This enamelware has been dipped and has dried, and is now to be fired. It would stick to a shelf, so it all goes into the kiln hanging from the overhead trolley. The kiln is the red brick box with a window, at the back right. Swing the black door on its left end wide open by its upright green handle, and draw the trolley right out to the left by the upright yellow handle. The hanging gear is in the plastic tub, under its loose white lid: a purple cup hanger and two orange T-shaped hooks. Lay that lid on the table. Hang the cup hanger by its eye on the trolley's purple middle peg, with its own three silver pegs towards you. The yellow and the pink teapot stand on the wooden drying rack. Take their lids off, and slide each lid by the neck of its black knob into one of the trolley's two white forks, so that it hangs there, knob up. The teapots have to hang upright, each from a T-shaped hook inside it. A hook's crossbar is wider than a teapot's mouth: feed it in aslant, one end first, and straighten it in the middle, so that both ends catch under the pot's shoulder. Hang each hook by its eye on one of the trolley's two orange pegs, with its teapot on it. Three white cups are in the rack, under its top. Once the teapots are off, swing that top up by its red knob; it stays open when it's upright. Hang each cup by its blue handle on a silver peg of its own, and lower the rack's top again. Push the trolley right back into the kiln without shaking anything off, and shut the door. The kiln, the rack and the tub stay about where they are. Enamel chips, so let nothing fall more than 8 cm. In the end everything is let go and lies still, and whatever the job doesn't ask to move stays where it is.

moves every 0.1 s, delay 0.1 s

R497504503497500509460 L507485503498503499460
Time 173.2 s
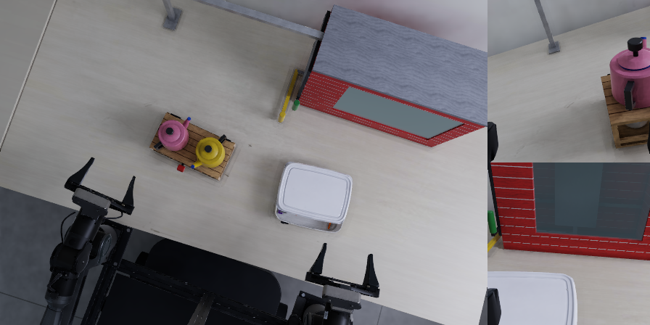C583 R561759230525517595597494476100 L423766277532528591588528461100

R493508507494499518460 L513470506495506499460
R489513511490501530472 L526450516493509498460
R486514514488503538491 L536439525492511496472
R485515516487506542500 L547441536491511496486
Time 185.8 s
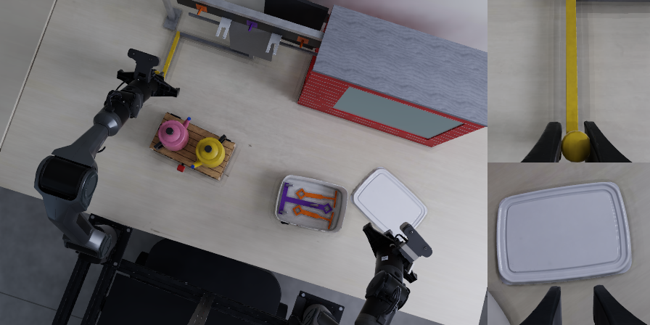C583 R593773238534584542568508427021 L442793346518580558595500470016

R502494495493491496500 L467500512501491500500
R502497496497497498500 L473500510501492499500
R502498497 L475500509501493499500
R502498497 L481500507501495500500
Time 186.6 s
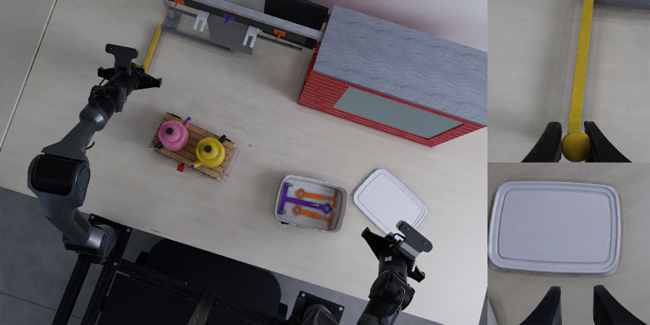C583 R593771237534586539576500435021 L430793350512579560598500481016

L494500503
L495500502
L496500502
L498500501
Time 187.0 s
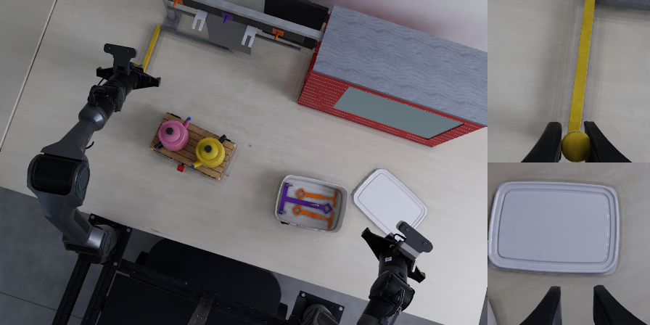C583 R593771236534586539576499435021 L429793350511579560598500482016

hold
hold
L499500501500500499523
L499500501500500499523
L501500500500501500513
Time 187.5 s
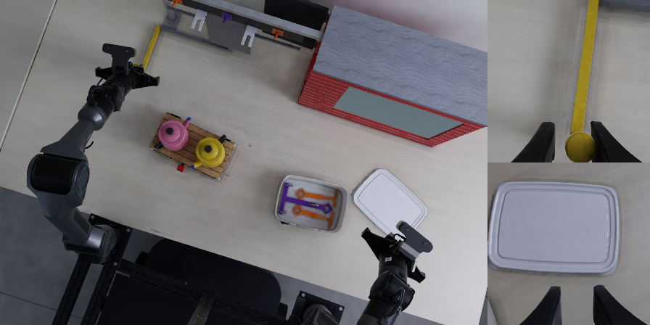C583 R593771236534585539576499435021 L428793351511579560599500483031

L505500498
L505500498
L504500498
L504500498
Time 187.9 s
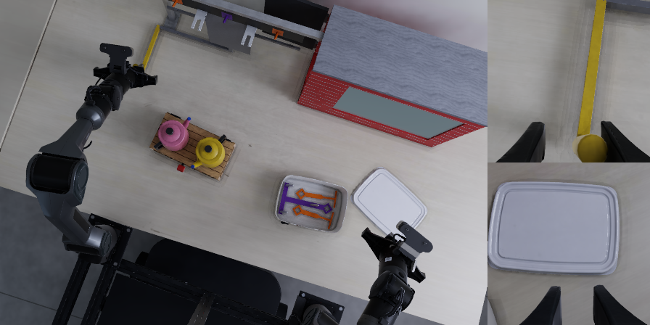C583 R593771236534585539576499435021 L427793351511579561599500484038

L503500498
L502500499
L500491492
L498482484
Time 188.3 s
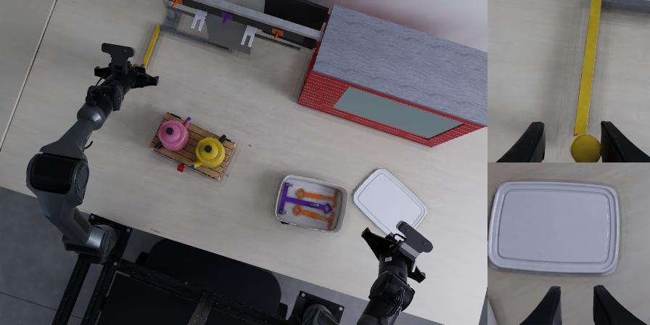C583 R593771236534585539576499435021 L428793351511579561598500482038

L500475472501501500500
L502473464502502500500
L507473450507504499500
L509473439511506498500
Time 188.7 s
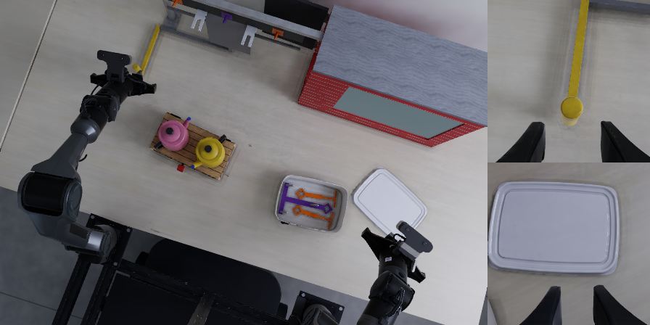C583 R593771236534585539576499435021 L428783339513577563598500480038

L512472434516508497500
L513469434520509496500
L519470436523512493500
L524473437525515491500
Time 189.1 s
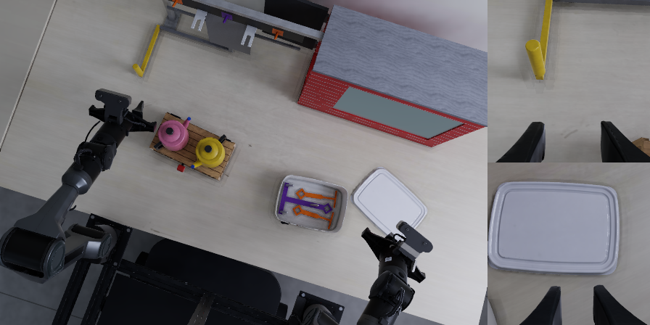C583 R593771236534585539576499435021 L432776319521565573596501472038

L535480443523519489500
L543484448521523489500
L538488462516519490500
L531490472512516492500
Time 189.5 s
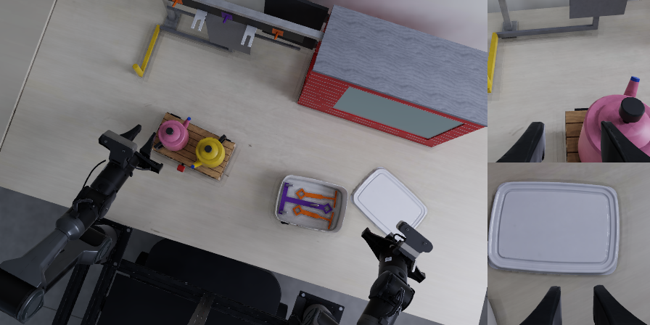C583 R593771236534585539576499435021 L445770298546542578586501449038

L518493485507509495500
L508495493504504497500
L503497498
hold
